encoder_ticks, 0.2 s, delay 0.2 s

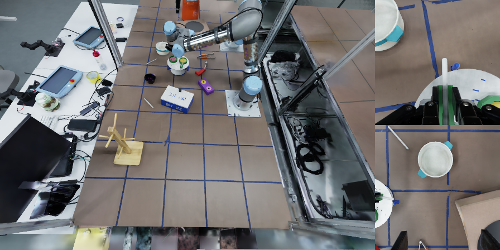R joints 93 -86 82 -91 -90 2, 534 -207 359, 6 2 -100, 2 -100 -1, 88. L joints -104 -114 -95 -59 65 86, 547 -14 137, -7 -42 -91, -99 17 0, 20. Camera 467 1124 1014, -4 -47 -88, -100 -2 5
3111,1066,2985,1008,1025,2073,88,861,755,966,1379,2784,3027,20

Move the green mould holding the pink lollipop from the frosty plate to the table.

3111,1066,2985,1008,1025,2073,88,861,760,970,1372,2784,3027,0
